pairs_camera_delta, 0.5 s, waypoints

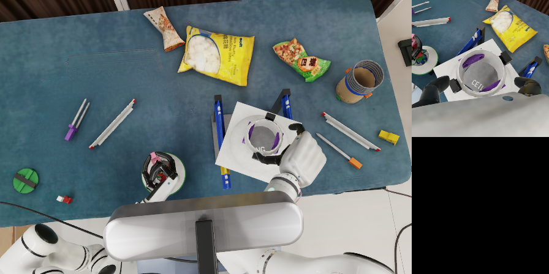R 157 13 796, -41 -31 86, 76 -63 14, 90, tips -2 78 138, -10 158 146, -18 69 92, -34 75 80, -50 77 69. L -144 47 961, -38 -85 37, 92 -38 9, 11, tips -3 101 112, 16 115 143, 21 69 88, 37 74 78, 53 78 69. Camera 1119, 0 -23 -97

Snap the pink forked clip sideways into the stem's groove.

R: grip=+6 thumb thumb_x=+0 thumb_y=+1 thumb_z=+0 index index_x=+0 index_y=-1 index_z=+0 | L: position x=+4 y=+11 z=-1 rotation rx=-0.2 ry=+0.1 rz=+0.0 grip=-11 thumb thumb_x=+0 thumb_y=+0 thumb_z=+0 index index_x=+0 index_y=+0 index_z=+0 middle middle_x=+0 middle_y=+0 middle_z=+0
